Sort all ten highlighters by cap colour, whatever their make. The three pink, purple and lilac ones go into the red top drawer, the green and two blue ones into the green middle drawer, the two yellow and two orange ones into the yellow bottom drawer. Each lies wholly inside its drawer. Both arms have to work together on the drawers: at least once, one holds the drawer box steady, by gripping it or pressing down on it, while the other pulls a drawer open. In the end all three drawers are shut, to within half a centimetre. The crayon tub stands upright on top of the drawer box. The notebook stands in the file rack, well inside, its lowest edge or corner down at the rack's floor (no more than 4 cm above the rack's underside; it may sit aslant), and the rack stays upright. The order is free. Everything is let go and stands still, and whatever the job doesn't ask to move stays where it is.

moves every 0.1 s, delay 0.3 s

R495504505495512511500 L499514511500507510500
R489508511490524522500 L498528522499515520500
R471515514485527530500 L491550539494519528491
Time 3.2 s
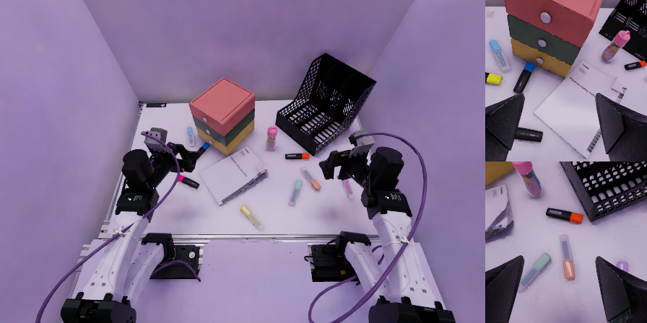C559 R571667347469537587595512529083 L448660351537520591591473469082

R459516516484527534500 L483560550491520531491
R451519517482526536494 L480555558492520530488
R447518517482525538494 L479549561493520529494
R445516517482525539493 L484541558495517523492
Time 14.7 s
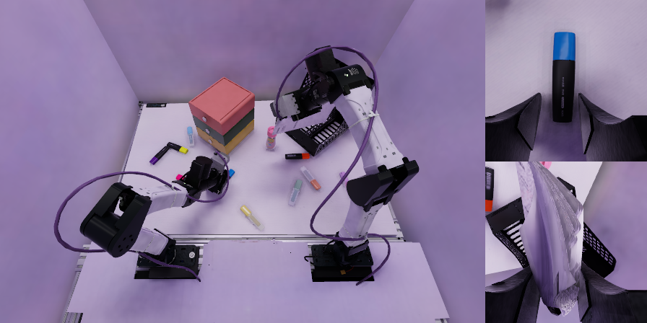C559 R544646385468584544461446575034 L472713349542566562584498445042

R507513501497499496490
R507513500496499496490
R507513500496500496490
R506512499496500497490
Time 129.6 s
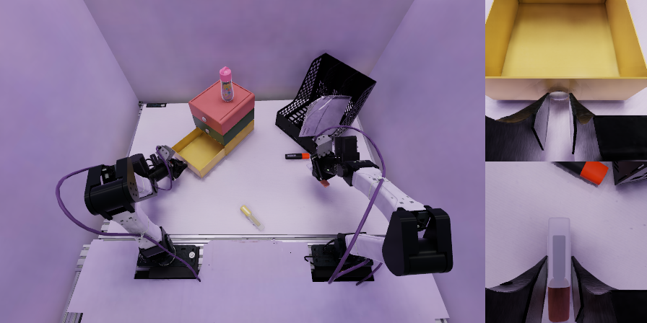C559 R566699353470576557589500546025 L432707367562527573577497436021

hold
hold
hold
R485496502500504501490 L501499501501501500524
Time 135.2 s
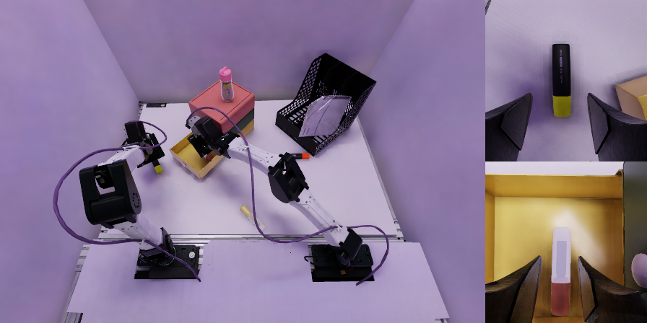C559 R446704386439559552565501576042 L396704371469577555585498552063

R519443484 L497540501
R518436485 L497531500498499500500
R515453487 L498520498
R513478489 L498513496
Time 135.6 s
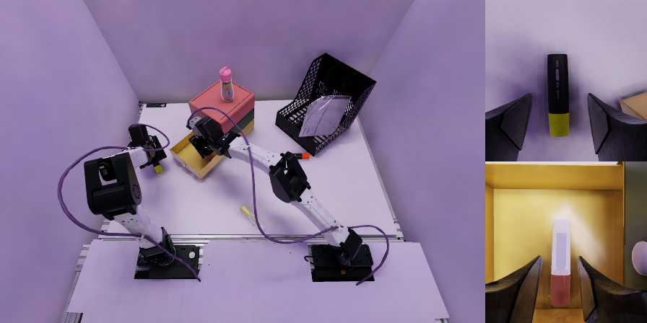C559 R449700384440561551565501576042 L395714375469577556586498551063

R512501490497500496500 L499510494498499499460
R512512491496500494500 L500512491497499499460
R511510491496500495500 L500512491497499499460
R509502493497500497500 L500512491497499499474
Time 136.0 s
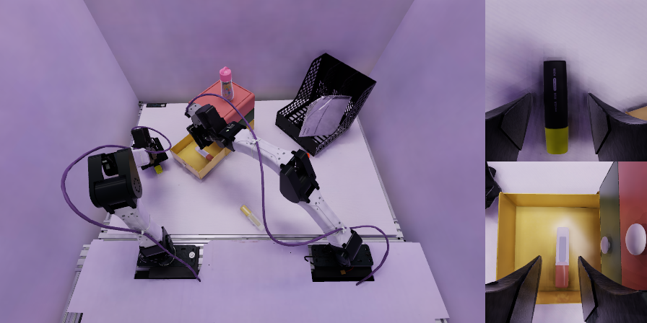C559 R450685384437556554565501576042 L395716376468576557586497551054

R503493498500501500500 L500512491497499499475
R497482504504502504500 L500512490496499499475
R505474492507503508500 L502492487496499499490
R515470479508504511500 L504473483496499499490
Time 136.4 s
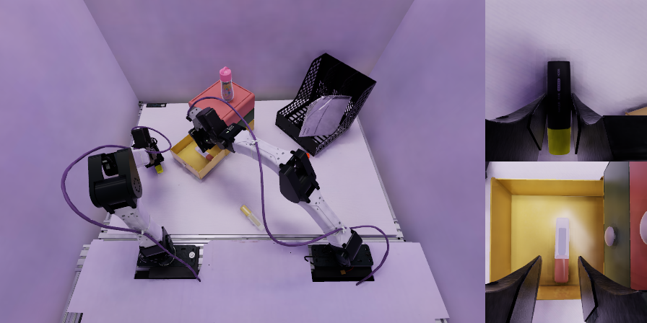C559 R452690382439560552565501576042 L395716377468575557586497551026

R534473456507506510508 L506454480496499499490
R538466445509507512508 L507435481
R542470439508507511510 L504442491
R546479437506508509505 L502458498
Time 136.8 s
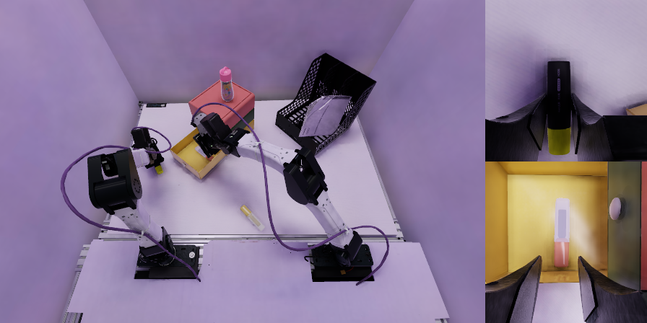C559 R463691370441562552566500575046 L396712372469578554586499551026

R548489439505509507508 L502480497
R552497439503511505506 L502492495
R553499440504512505508 L501491498
R552499442504513506505 L500488502
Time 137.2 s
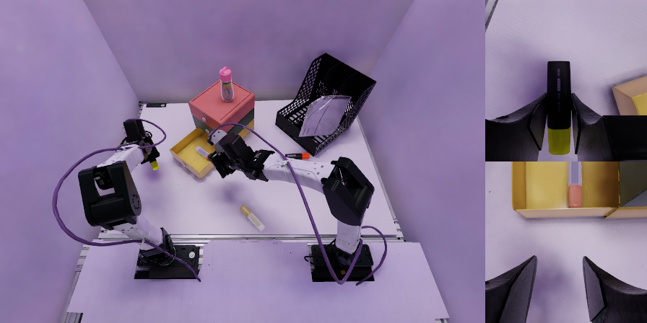C559 R480687346440558555567500574056 L396702371469578554586498551026

R549505444504513509505 L499487505
R546511446504513510500 L499488506503500501490
R535523451503509511500 L499491504503500501490
R525531456503506511500 L499495502
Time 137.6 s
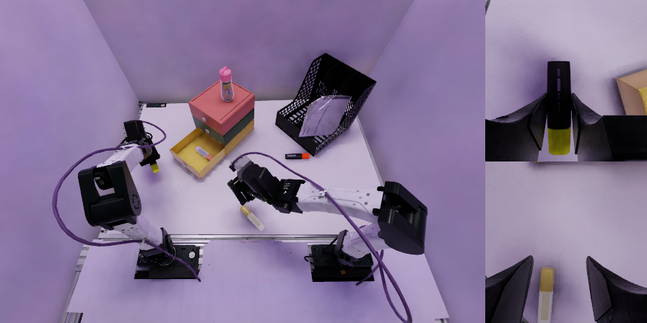C559 R496687326441556558570500571062 L397702370470580552586499551026

R514540476502504504500
R508544493500503498500
R500528506500504498500
R498514509501505500500
